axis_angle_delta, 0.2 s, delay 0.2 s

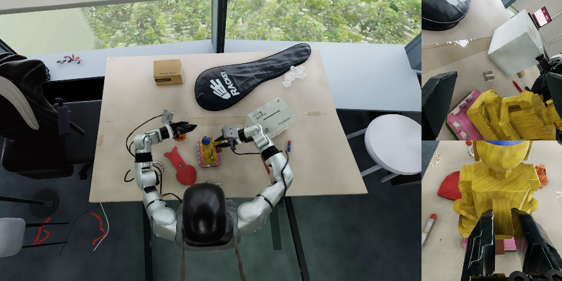R 307 -57 134, -9 87 -49, 100 8 -3, 16. L 389 52 154, 38 -89 -27, -50 -44 75, 80. Camera 3 -15 1039, 33 -2 -94, -6 -100 0

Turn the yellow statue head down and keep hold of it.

right position: 0.0 0.4 1.3; rotation: 0.75 -0.57 0.34 2.4; gripper: 0.0
left gripper: 8.0
